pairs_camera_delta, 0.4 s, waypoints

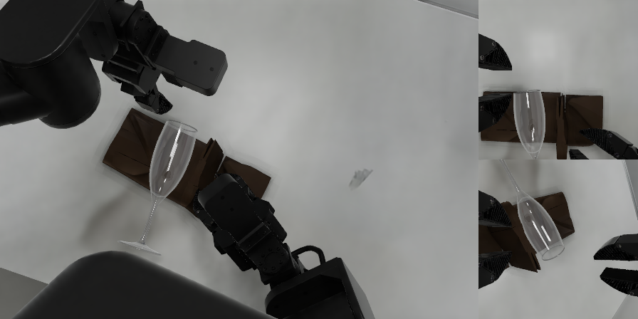R -39 47 864, -40 -39 83, 77 -63 8, 30. L -106 -102 841, 16 23 96, -41 90 -14, 30. Camera 966, 0 -18 -98

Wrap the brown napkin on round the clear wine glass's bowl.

R: position x=+32 y=-4 z=+17 rotation rx=-0.3 ry=+1.6 rz=+19.9 grip=-1 | L: position x=+0 y=+0 z=+0 grip=+1
